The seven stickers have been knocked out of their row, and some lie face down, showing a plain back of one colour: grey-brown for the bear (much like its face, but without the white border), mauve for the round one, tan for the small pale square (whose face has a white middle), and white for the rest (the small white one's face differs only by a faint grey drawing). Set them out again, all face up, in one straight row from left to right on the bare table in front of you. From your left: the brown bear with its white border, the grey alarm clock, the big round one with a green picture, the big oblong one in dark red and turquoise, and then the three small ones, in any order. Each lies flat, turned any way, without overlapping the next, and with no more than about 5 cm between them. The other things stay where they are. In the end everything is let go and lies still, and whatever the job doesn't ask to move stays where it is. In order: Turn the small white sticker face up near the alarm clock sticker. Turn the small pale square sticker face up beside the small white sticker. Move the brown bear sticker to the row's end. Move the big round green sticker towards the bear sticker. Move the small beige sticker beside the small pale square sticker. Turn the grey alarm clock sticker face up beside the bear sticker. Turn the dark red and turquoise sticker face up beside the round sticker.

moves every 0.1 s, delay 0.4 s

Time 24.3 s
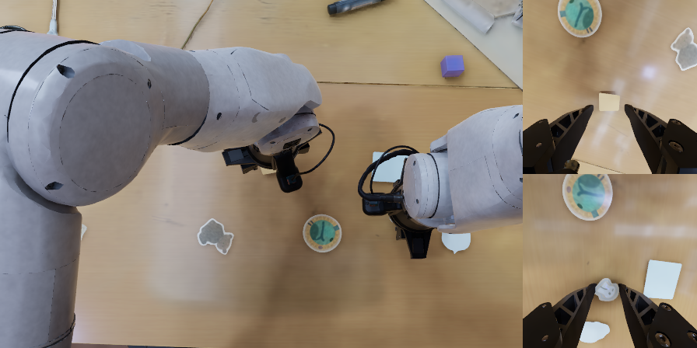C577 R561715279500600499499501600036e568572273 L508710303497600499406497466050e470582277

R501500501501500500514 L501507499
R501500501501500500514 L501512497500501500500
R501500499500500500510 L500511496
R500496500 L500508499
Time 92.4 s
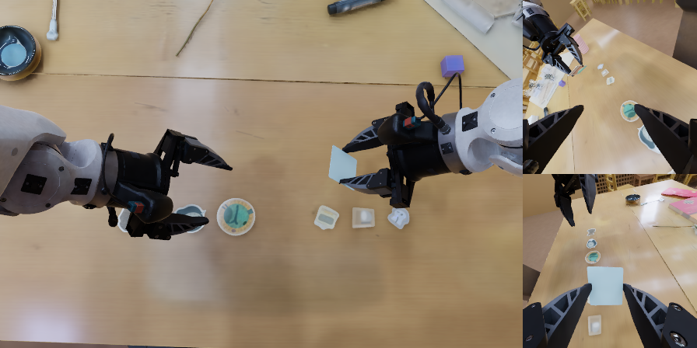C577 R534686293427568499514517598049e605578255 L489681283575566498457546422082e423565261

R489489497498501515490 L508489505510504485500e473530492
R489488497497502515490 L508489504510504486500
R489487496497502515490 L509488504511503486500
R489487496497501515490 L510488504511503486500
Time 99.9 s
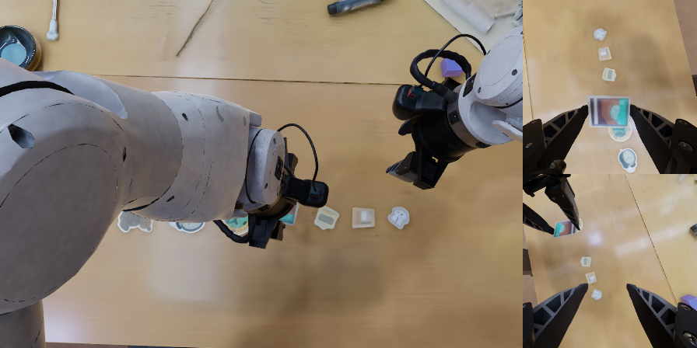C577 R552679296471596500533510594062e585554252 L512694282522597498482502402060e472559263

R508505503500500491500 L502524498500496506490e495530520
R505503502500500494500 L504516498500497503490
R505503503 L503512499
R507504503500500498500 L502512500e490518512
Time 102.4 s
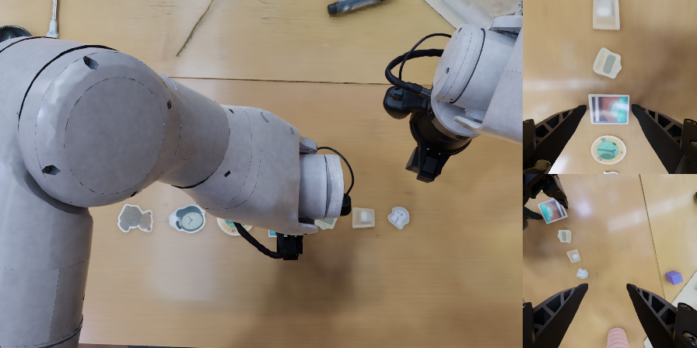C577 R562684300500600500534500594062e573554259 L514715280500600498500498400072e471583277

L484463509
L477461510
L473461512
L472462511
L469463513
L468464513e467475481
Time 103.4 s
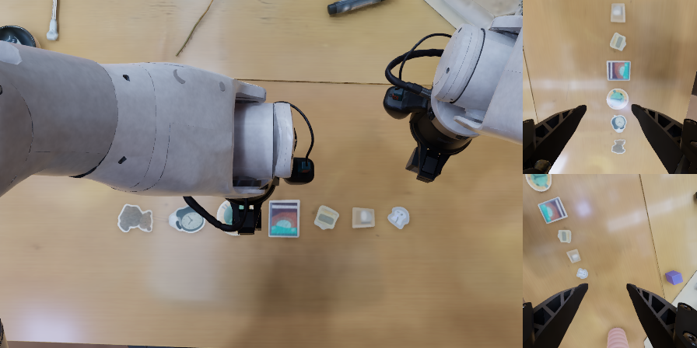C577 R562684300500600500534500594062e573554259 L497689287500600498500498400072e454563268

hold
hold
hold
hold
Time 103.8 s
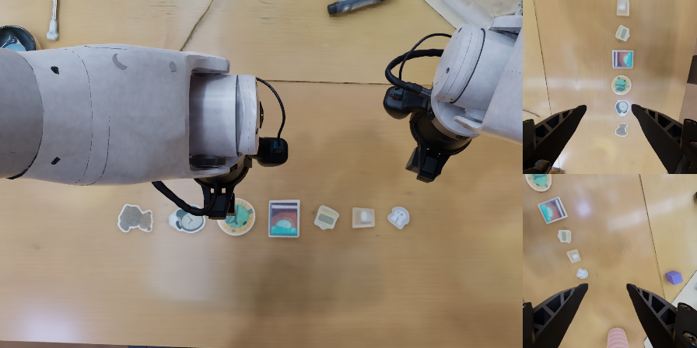C577 R562684300500600500534500594062e573554259 L490682290500600498500498400072e447558264

hold
hold
hold
hold
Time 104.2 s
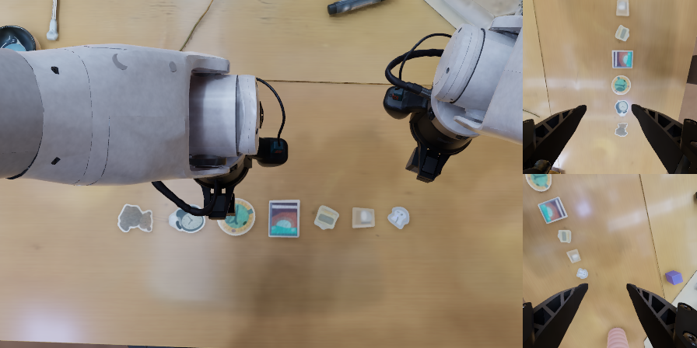C577 R562684300500600500534500594062e573554259 L490682289500600498500498400072e447558264

hold
hold
hold
hold
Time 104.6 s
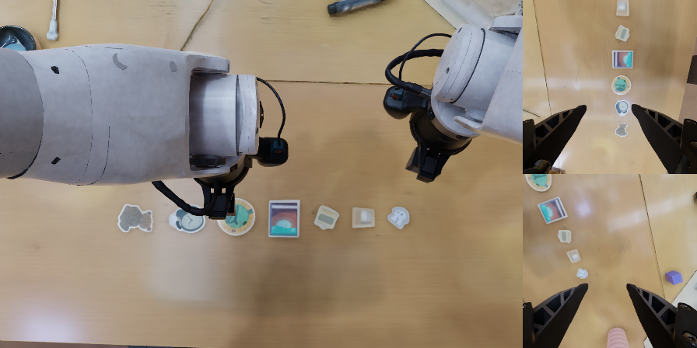C577 R562684300500600500534500594062e573554259 L490682290500600498500498400072e447558264

done
